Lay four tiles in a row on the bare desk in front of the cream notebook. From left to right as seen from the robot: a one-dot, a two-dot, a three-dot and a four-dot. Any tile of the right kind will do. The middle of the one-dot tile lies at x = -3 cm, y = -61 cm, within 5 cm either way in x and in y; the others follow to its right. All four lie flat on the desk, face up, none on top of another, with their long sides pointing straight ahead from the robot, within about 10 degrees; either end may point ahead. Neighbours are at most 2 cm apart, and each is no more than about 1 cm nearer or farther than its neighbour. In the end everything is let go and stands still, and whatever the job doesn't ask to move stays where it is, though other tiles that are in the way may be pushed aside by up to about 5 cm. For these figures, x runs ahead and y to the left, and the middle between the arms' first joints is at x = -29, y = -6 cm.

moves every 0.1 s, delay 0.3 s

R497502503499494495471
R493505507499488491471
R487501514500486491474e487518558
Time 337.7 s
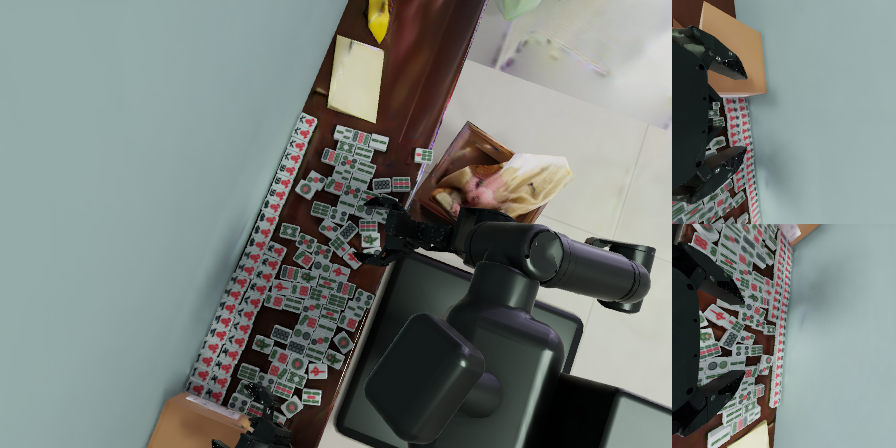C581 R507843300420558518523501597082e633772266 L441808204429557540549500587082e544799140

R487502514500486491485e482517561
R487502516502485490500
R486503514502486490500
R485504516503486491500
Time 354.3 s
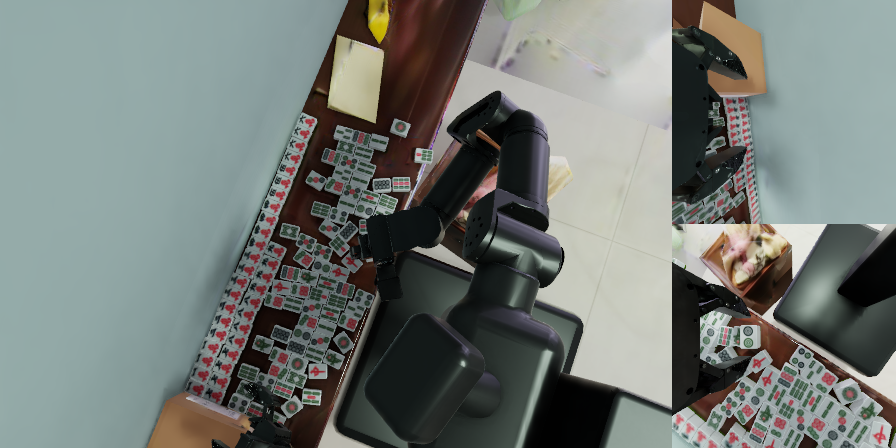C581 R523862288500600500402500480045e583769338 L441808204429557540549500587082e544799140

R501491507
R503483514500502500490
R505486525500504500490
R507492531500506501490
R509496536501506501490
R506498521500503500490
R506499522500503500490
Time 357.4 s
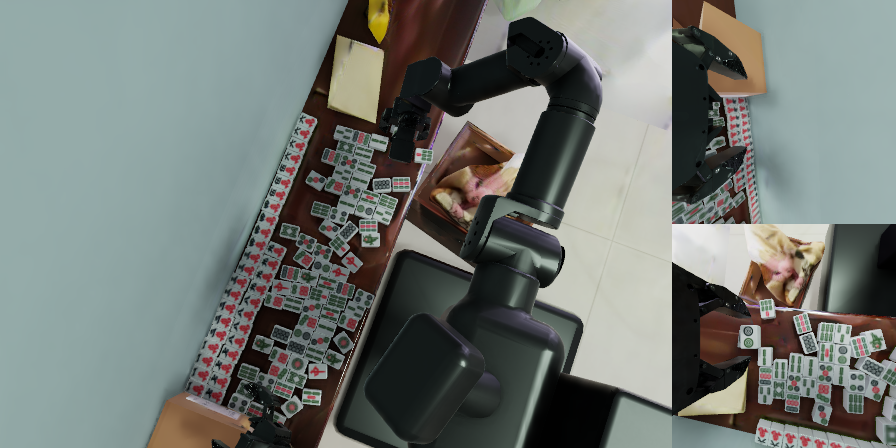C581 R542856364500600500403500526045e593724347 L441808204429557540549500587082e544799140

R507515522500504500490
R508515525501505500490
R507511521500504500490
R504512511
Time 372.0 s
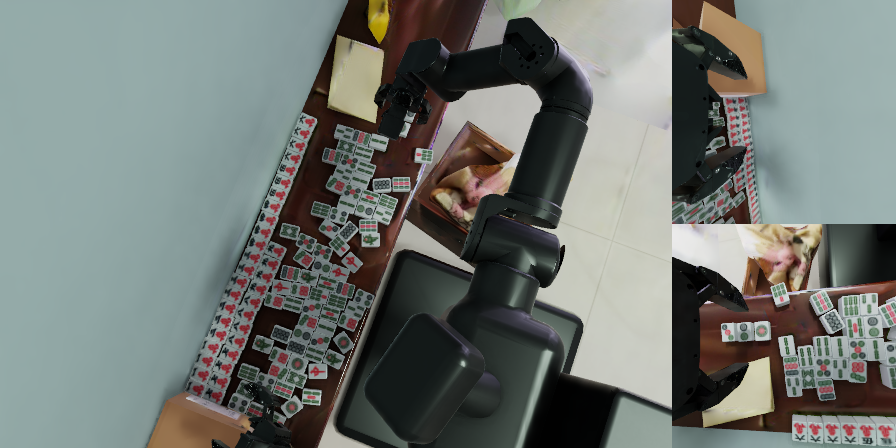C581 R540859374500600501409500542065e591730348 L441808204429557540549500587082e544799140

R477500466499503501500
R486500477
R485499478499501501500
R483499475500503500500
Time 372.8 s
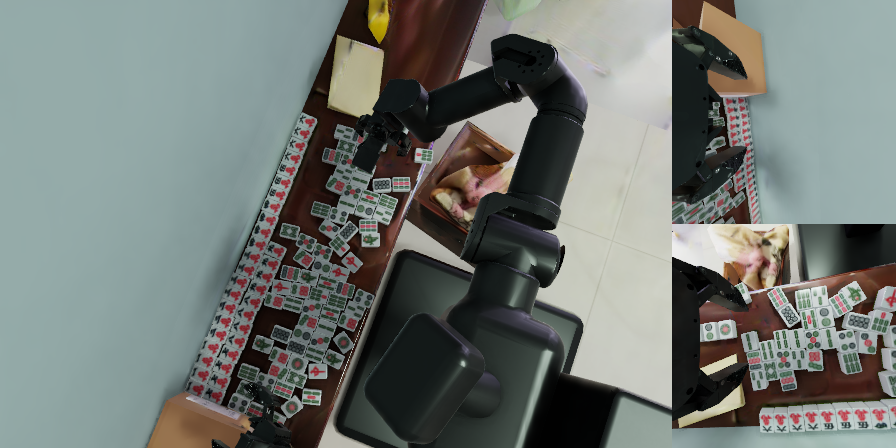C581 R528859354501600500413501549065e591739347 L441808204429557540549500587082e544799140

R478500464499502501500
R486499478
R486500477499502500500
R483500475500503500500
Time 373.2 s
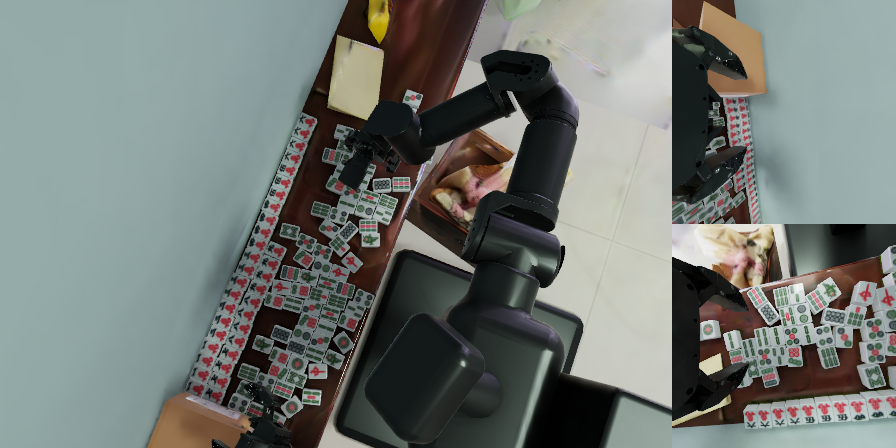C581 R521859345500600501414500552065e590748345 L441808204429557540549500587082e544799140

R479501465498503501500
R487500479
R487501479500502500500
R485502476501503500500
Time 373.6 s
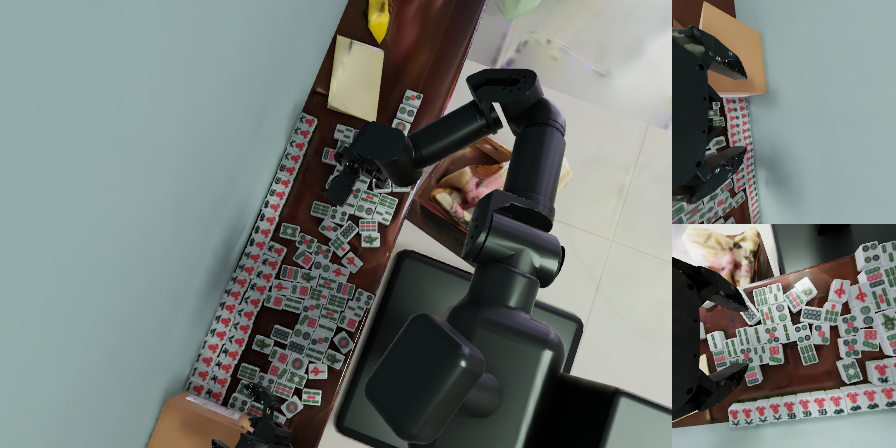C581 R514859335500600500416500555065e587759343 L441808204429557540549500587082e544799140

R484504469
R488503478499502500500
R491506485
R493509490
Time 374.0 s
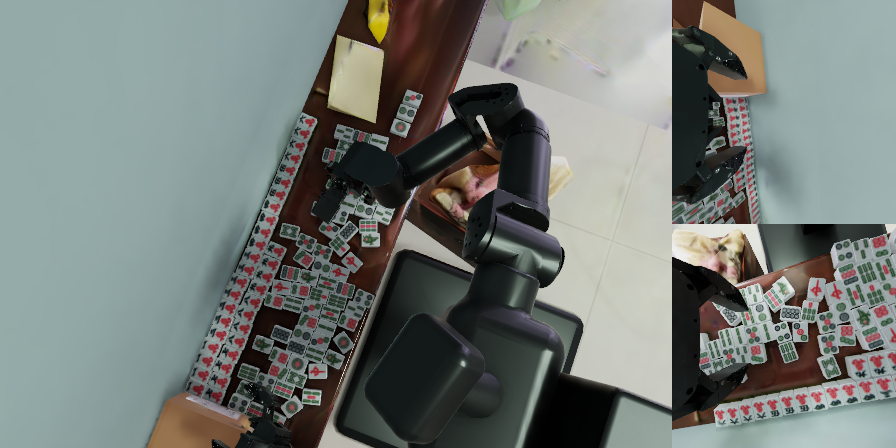C581 R508859326500600501418499558065e581767339 L441808204429557540549500587082e544799140

R496509493
R497508494
R498506495500501499500
R498506495
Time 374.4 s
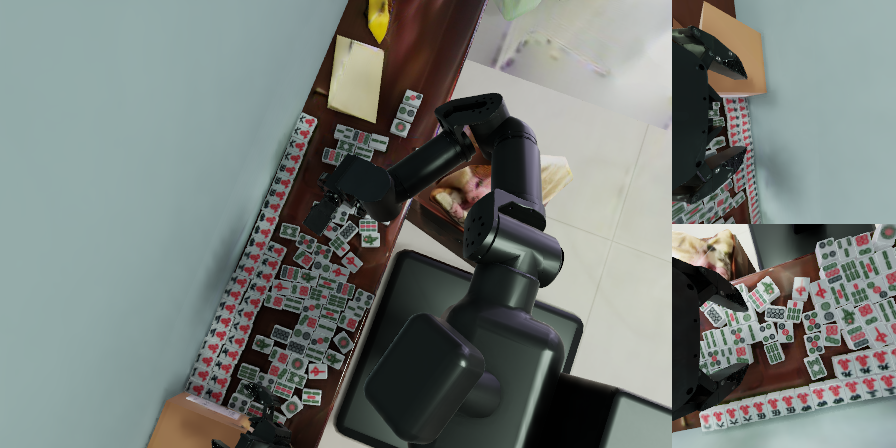C581 R504862320499600500419500559065e576773337 L441808204429557540549500587082e544799140

R497506496
R497506496501501500500
R498505497
R499503498
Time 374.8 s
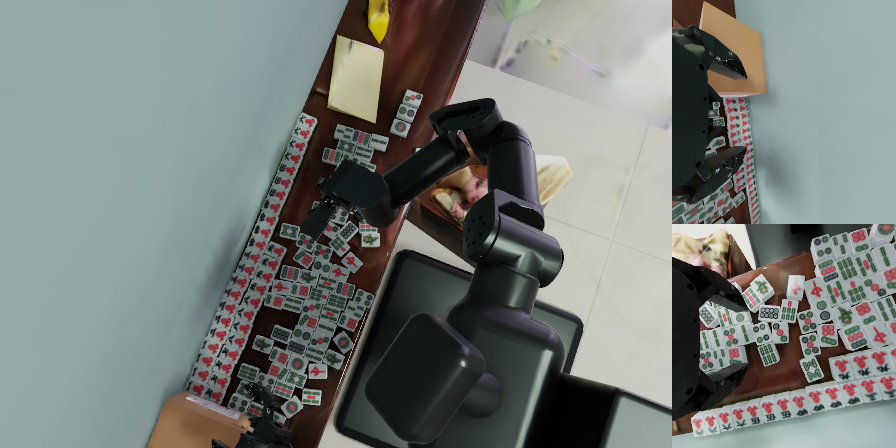C581 R503864318500600499420500559065e574775335 L441808204429557540549500587082e544799140

hold
hold
hold
hold
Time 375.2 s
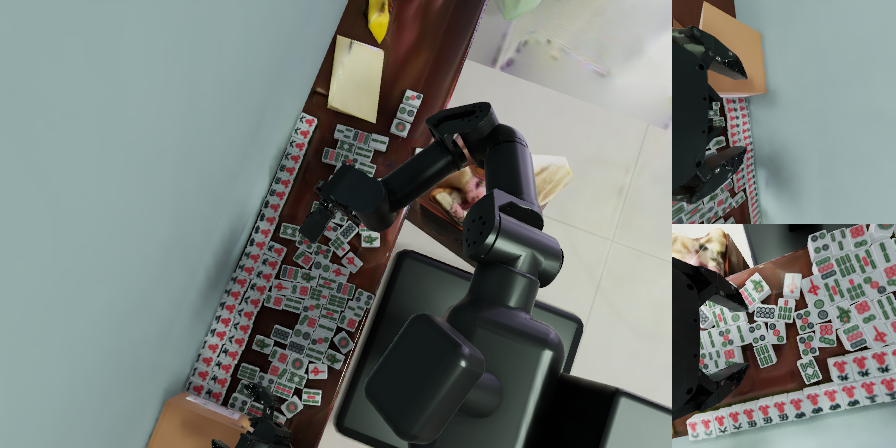C581 R503865316500600500420500560065e573777334 L441808204429557540549500587082e544799140

R500505501
R500510501
R501511500
R502510499
R501509499
R502509499
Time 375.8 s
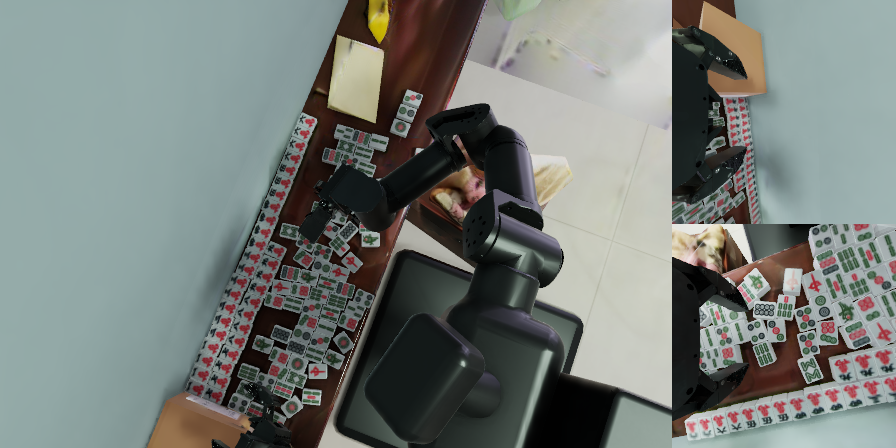C581 R502868317500600501420499560065e573777333 L441808204429557540549500587082e544799140

R502505498499496500500
R501501497499492500500
R501499497500490499492
R501498496500489499492
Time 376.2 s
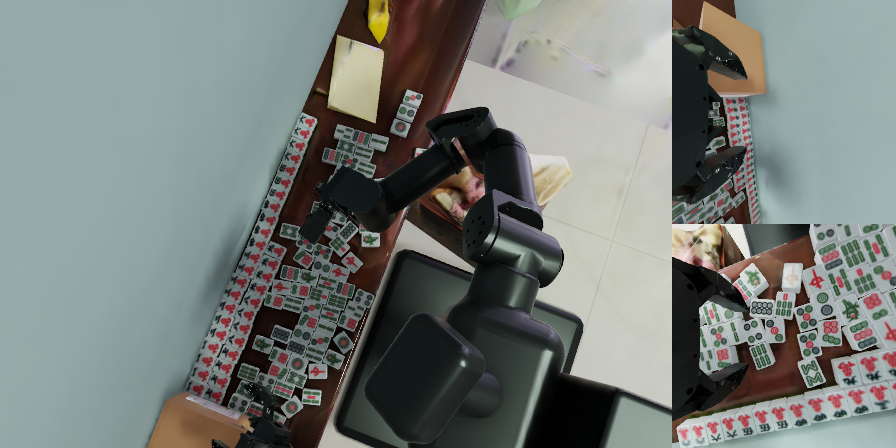C581 R502871317500600500419499559065e573778332 L441808204429557540549500587082e544799140

R500498496500488500490
R501498496500487500493
R501498495500487500493
R501498496500487500500
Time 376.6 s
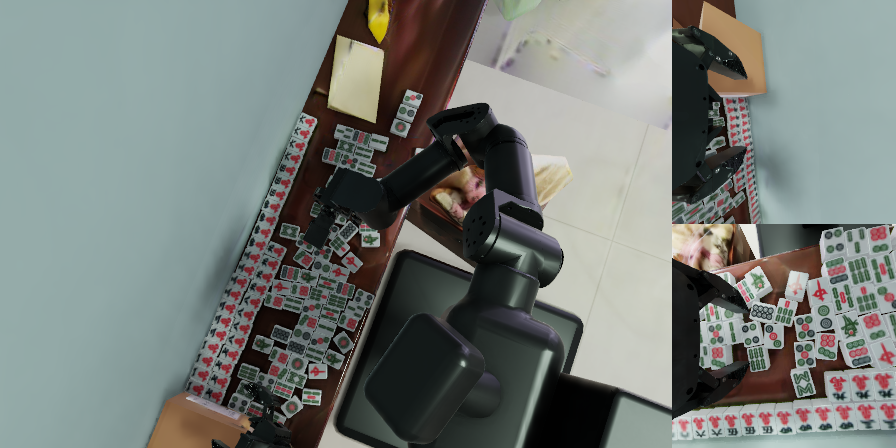C581 R502871315500600500412500547060e573776334 L441808204429557540549500587082e544799140

R501499497500492499480
R502500499500497499482
R501500500500499500486
R501500500500500500491
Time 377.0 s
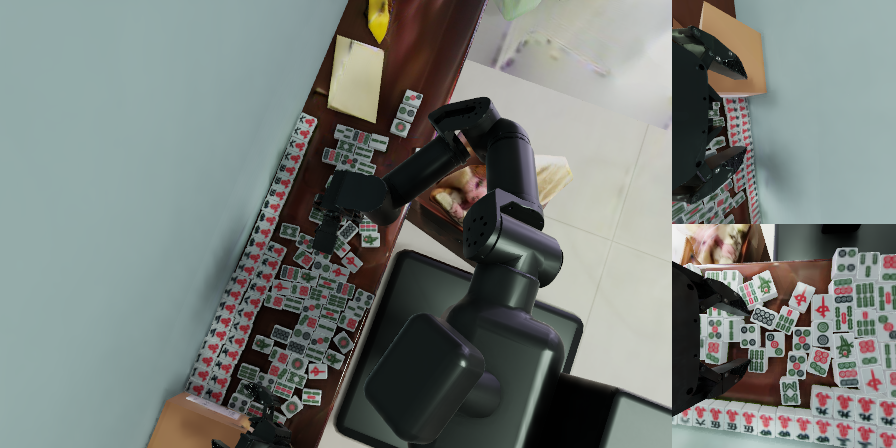C581 R502870314500600500405499531051e574774336 L441808204429557540549500587082e544799140

R501500500500500500491
R501500500500500500491
R501494500
R501488500
R500480500
R498474501
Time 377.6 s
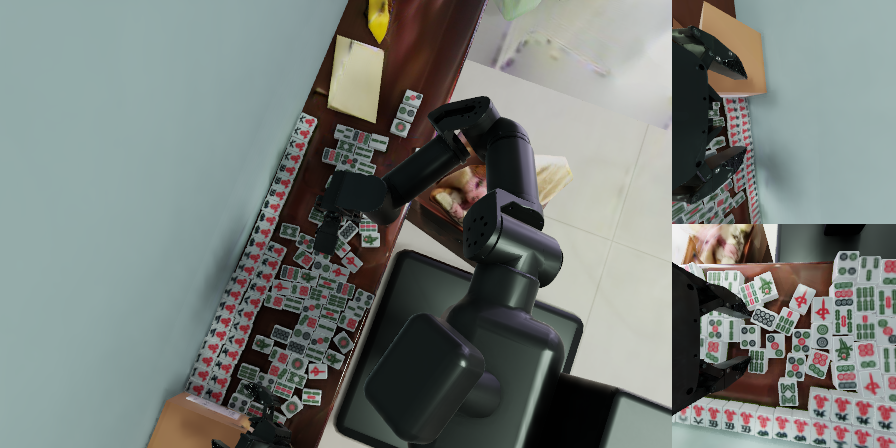C581 R502870313500600500405500530045e574773336 L441808204429557540549500587082e544799140

R497482501
R497493500
hold
hold
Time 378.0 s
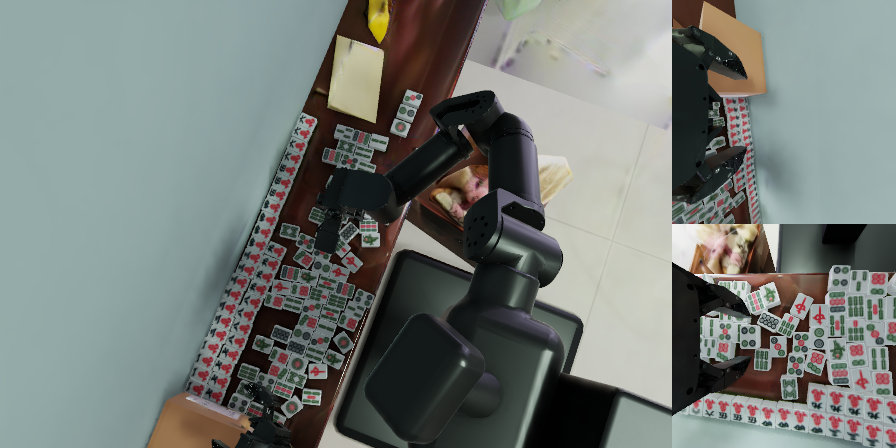C581 R502863313500600500405500530045e574771338 L441808204429557540549500587082e544799140

hold
R503491506
R506483512
R512486523
R517493527
R518496531500501500490
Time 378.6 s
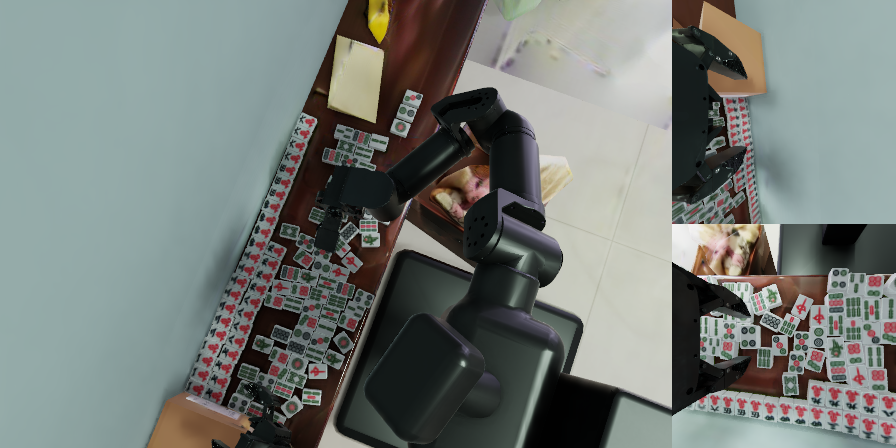C581 R503859315500600500405500530045e576768339 L441808204429557540549500587082e544799140

R518498531
R518499533
R520500534501501499490
R512500521
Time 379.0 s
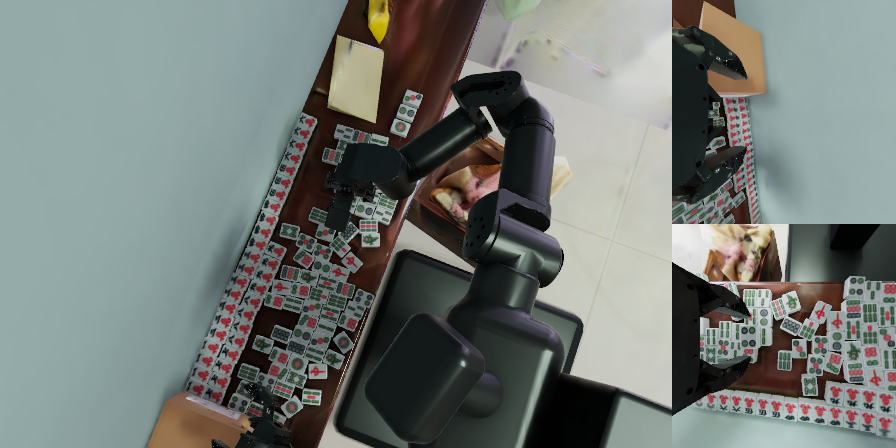C581 R509856325500600499405500530045e583758344 L441808204429557540549500587082e544799140

R512500521
R516500526499501500490
R520500537
R512501522
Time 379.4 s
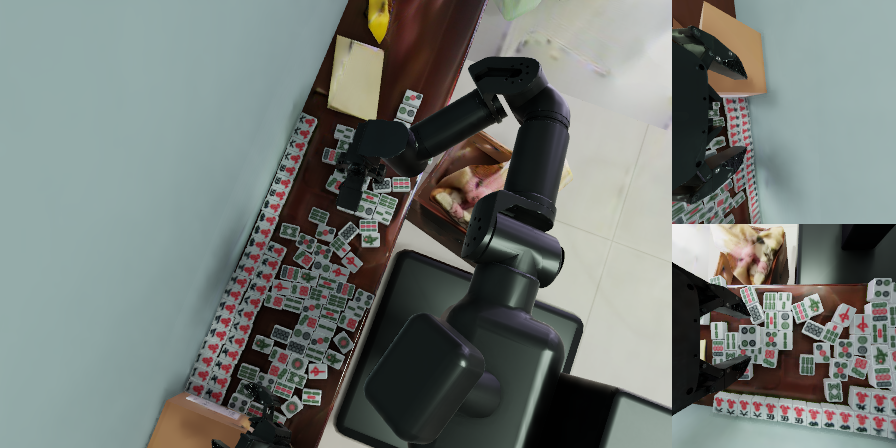C581 R515856336500600500405500531045e587749346 L441808204429557540549500587082e544799140

R513501521
R516500525
R520500537502502500490
R513500523
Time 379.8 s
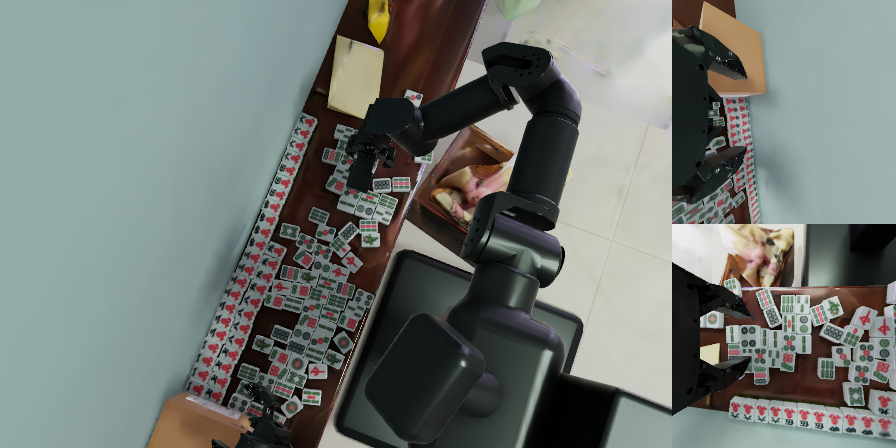C581 R521856346500600499405500532045e590741347 L441808204429557540549500587082e544799140

R514501521
R517501525
R522501535
R514501522
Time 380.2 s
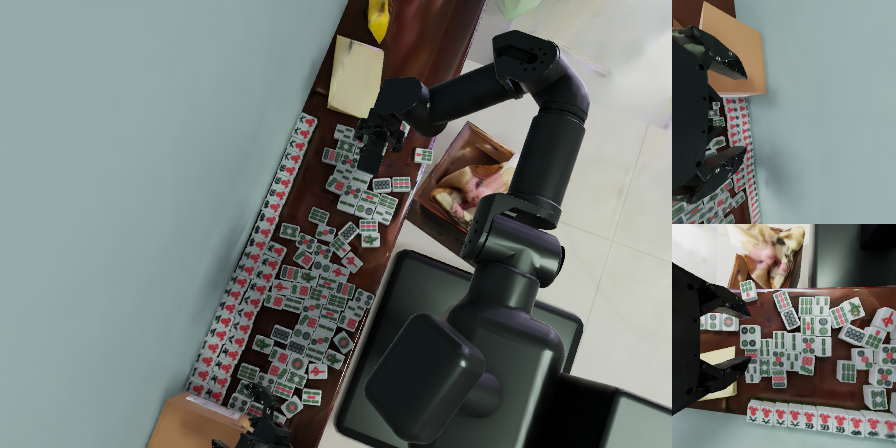C581 R527856356499600500405499533045e591734347 L441808204429557540549500587082e544799140

R514501522
R516501526499501500490
R522500536
R515500523
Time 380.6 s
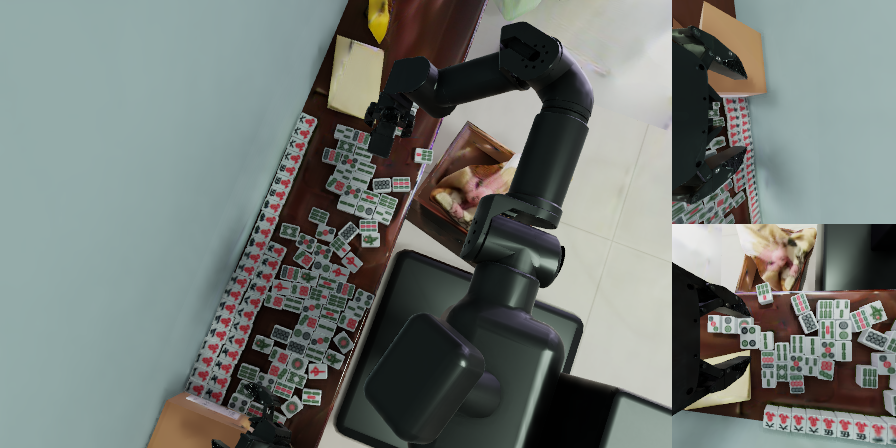C581 R533856365500600500405500532045e591731347 L441808204429557540549500587082e544799140

R515500522
R516501526500501500490
R521501535
R513501522
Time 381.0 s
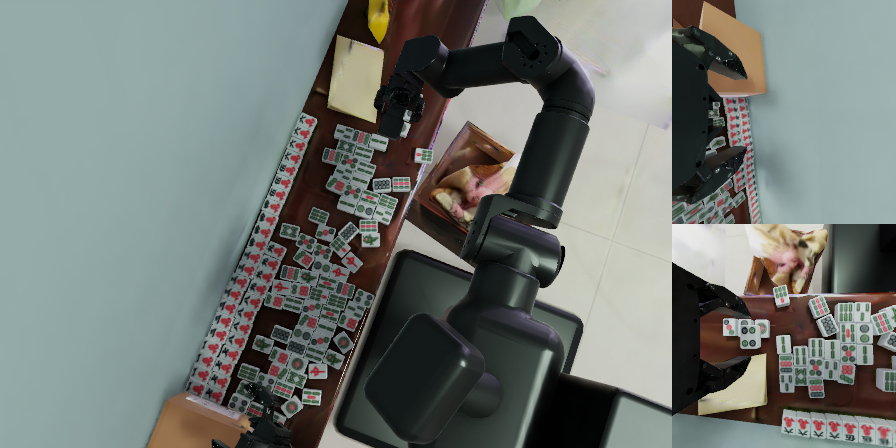C581 R538856375500600500406500533045e591729347 L441808204429557540549500587082e544799140

R513502522
R515503526
R520504534501502500490
R513502522
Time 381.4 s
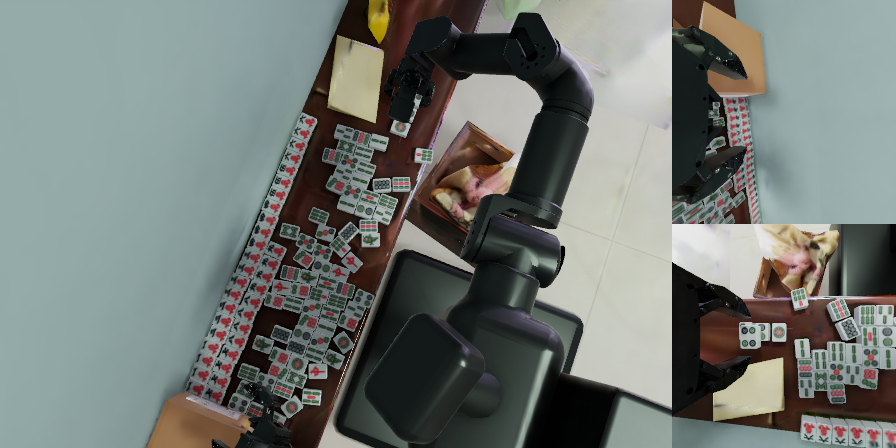C581 R545856385500600500406500534044e591731347 L441808204429557540549500587082e544799140

R512508519
R511514519
R512514521
R507508519
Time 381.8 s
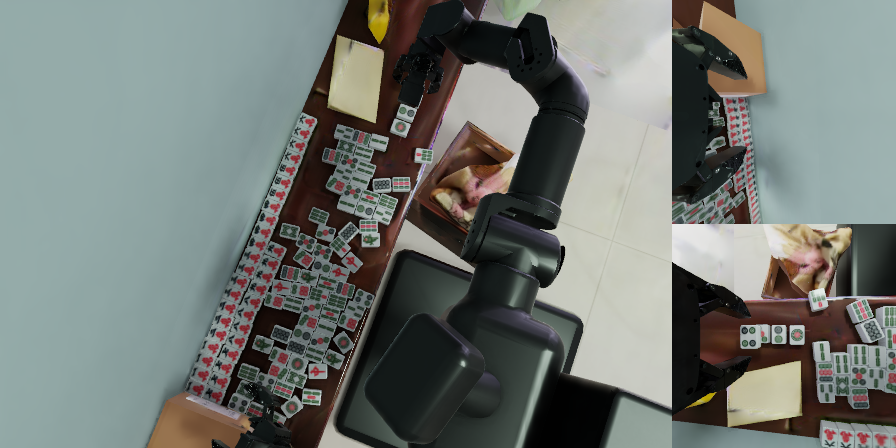C581 R551858395500600500406500535044e591737347 L441808204429557540549500587082e544799140

R503509512
R500511505
R499510501
R499508501
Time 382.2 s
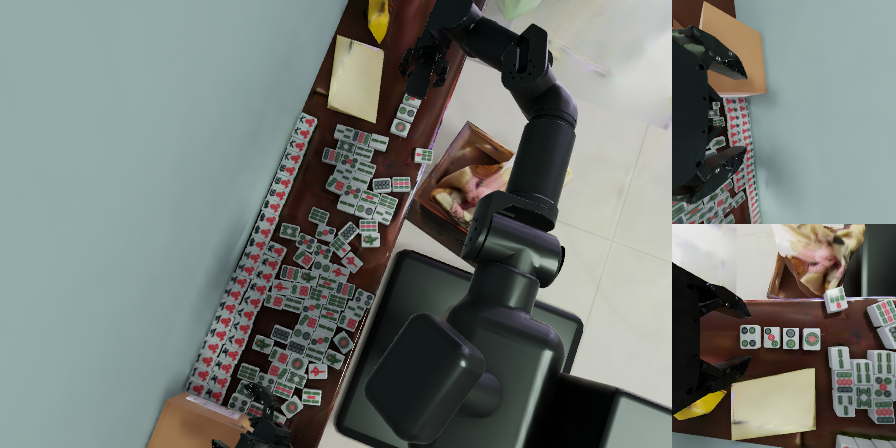C581 R555863401500600500406500535044e589748346 L441808204429557540549500587082e544799140

R499507502
R499507501
R499506501
R499505500
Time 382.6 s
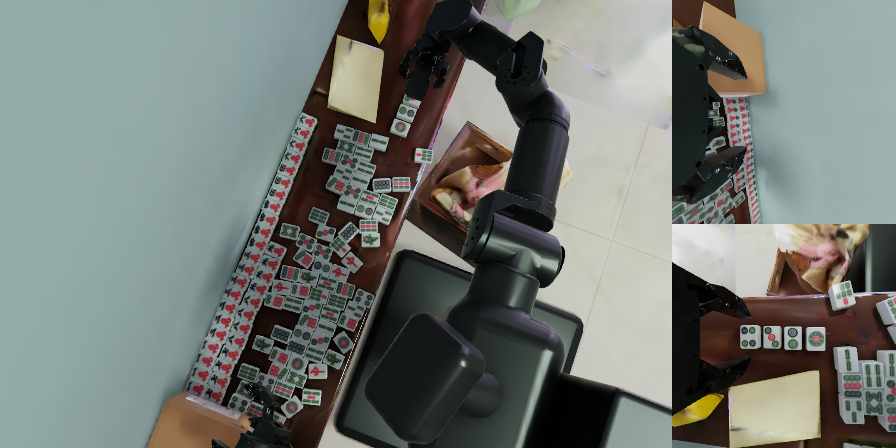C581 R555867402500600500406500535044e587753345 L441808204429557540549500587082e544799140

R499504500
R499502500500501500514
R499500500500501500510
R499500499500500500507
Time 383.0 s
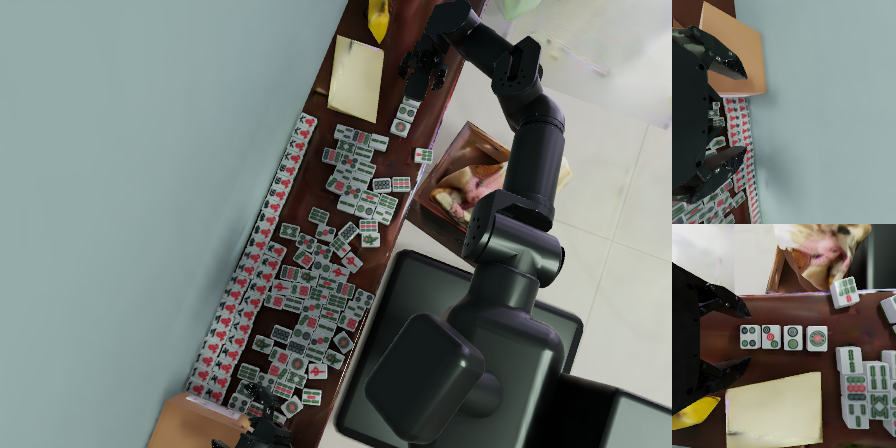C581 R555870402500600500406500535044e586755344 L441808204429557540549500587082e544799140

hold
hold
hold
hold
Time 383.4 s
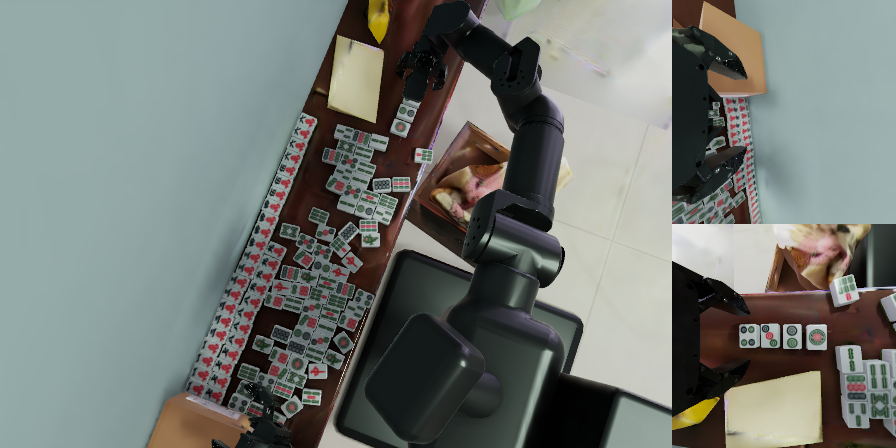C581 R555870402500600500407500535053e586755344 L441808204429557540549500587082e544799140

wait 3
R500491501
R500482501
R501471501
R501465498
R504463494499499499517
R507466490499499499517
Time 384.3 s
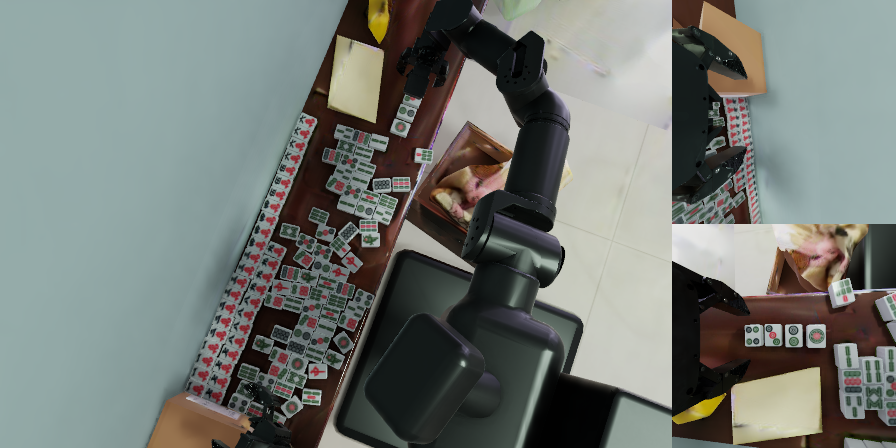C581 R555864403499600500407499536053e588750345 L441808204429557540549500587082e544799140

R511475488500499498513
R512483488500499498506
R508493491
R505499496
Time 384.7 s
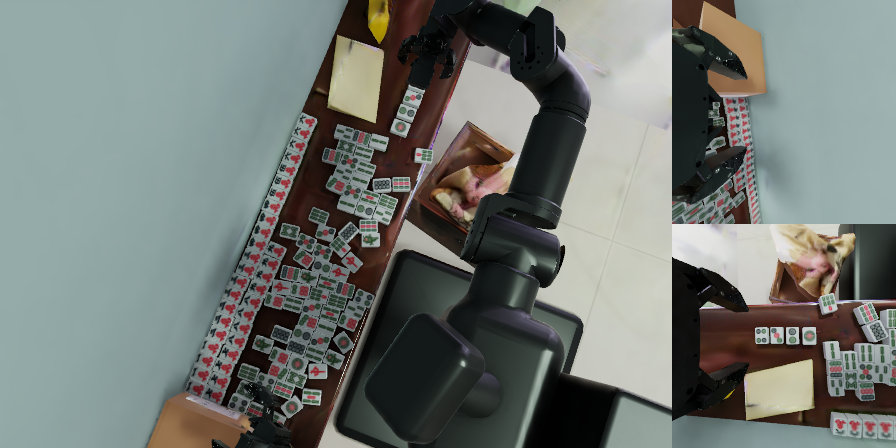C581 R555850402498600500407498537064e591734347 L441808204429557540549500587082e544799140

R502502498
hold
hold
hold
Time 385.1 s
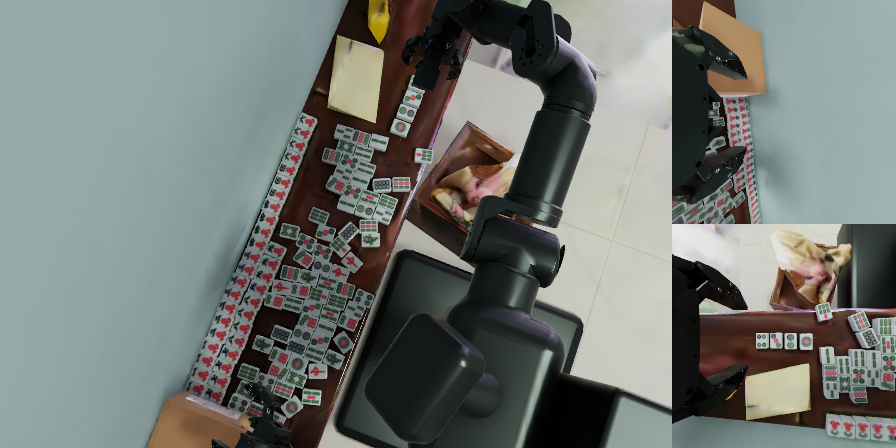C581 R557846399500600500407500536070e591724347 L441808204429557540549500587082e544799140

hold
hold
hold
hold
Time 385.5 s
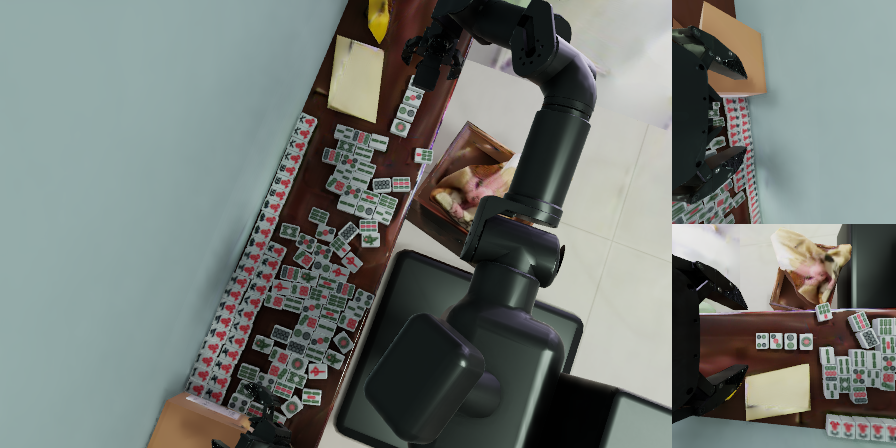C581 R557846399500600500407500536070e591724347 L441808204429557540549500587082e544799140

hold
hold
hold
hold
